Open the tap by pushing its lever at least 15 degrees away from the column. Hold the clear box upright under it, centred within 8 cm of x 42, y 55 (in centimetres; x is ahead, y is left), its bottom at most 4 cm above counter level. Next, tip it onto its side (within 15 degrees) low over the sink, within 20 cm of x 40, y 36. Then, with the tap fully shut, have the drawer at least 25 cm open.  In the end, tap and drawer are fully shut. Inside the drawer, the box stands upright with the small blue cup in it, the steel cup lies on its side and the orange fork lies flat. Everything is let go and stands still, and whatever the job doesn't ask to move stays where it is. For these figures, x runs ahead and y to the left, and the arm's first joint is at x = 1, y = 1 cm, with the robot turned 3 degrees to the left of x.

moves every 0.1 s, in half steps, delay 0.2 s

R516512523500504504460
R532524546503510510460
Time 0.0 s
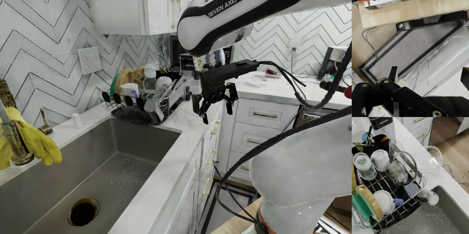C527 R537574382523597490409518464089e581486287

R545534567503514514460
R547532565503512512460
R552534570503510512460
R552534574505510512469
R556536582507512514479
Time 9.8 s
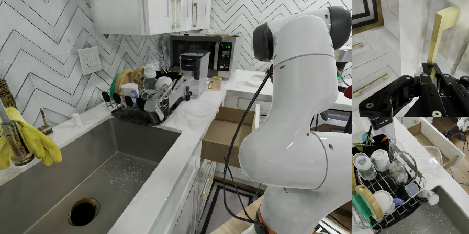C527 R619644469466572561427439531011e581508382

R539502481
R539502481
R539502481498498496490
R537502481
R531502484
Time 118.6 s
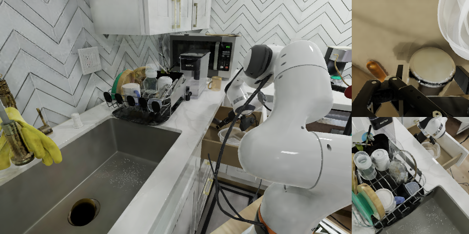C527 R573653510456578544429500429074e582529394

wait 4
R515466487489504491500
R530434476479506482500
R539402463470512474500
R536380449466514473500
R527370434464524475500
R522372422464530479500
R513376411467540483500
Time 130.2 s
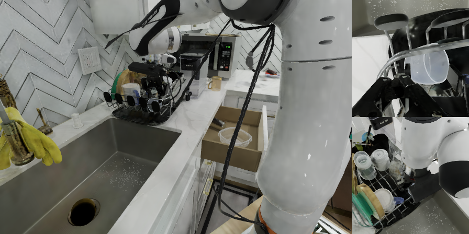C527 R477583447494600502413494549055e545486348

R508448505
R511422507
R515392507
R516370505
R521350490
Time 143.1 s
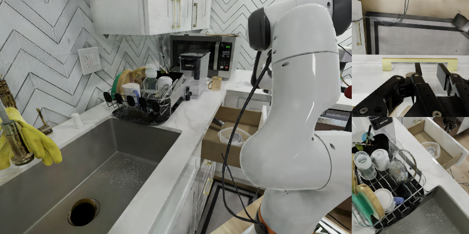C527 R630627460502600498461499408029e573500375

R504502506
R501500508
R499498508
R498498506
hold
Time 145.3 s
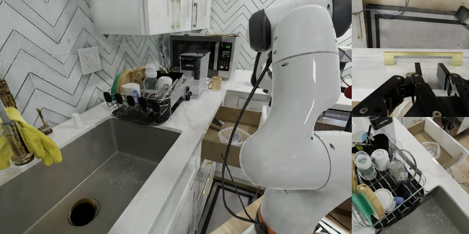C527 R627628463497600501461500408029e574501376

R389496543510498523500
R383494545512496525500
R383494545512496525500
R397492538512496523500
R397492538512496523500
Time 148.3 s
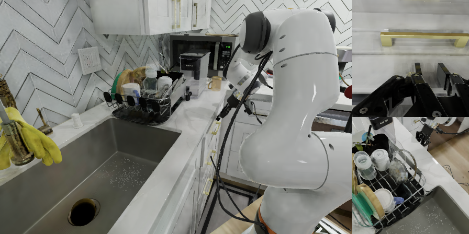C527 R563628489451585519462499408030e571506381

R483504509
R483504509
R486504507
R488504507
R488504505
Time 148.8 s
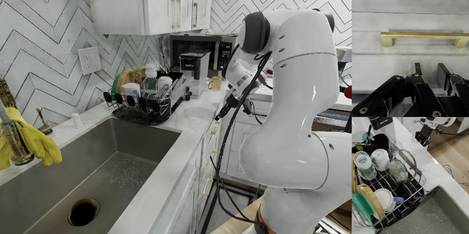C527 R562628490451585520461499408030e571506381

R486502505
R514482493500500500540
R539460483500500500540
R564440471500500500540
R587424457500500500540
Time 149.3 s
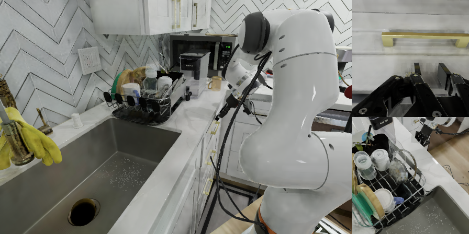C527 R562628490451585520461499408036e571505381

R604416442498498500539
R613416429496496500530
R585440429494494498522
R557466437494494498513
R530488446494492496500
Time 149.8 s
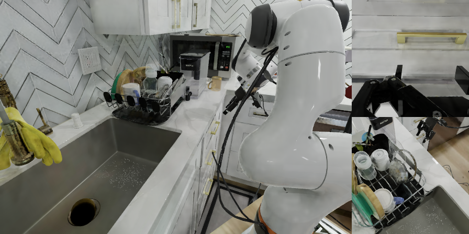C527 R574616490451584523458501409081e574501377

R518500450494492496500
R518502452496492496500
R519500456496492496500
R519496462496494496500
R516492473
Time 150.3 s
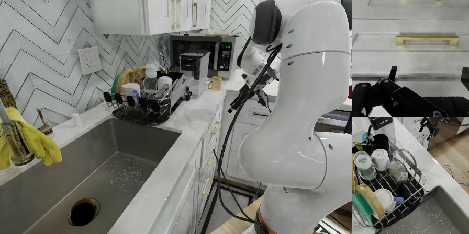C527 R577613487451584522459500409089e575499374

R511492485
R506496494
hold
R498504504
R498504504
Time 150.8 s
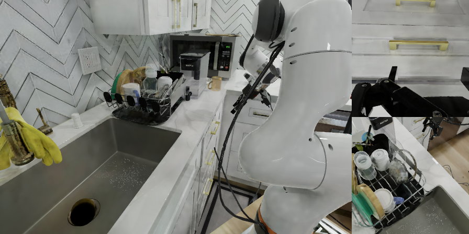C527 R579612482452585520461499408089e575497372

R498504506
R498504506
R498504506
R498504506
R498504506
R498504506
R498504506
R500504506
R500502506
R502500506
R502500506
R500500506
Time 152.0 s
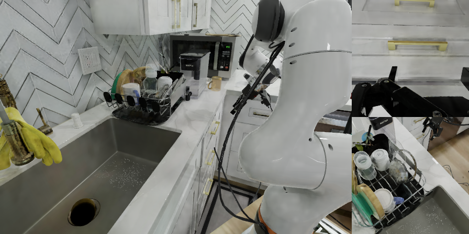C527 R579613482452585519462499408089e575497372

hold
hold
hold
hold
hold
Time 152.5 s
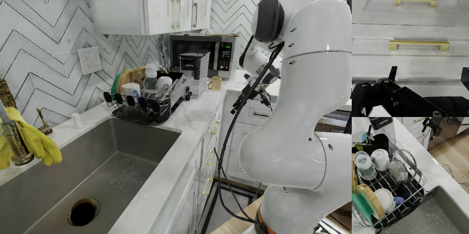C527 R579613483452585519462499408089e575497372

hold
hold
hold
hold
hold
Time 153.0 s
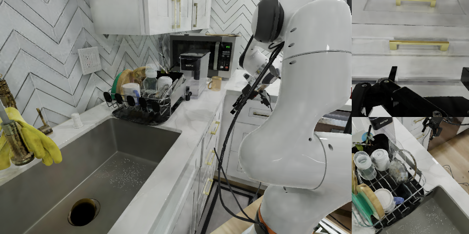C527 R579613483452585519462499408089e575497372

hold
hold
hold
hold
hold
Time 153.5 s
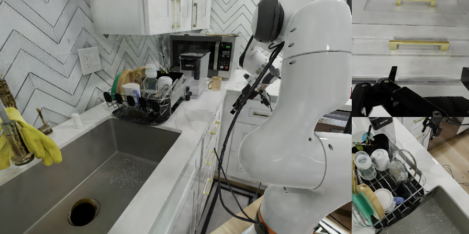C527 R579613483452585519462499408089e575497372

done
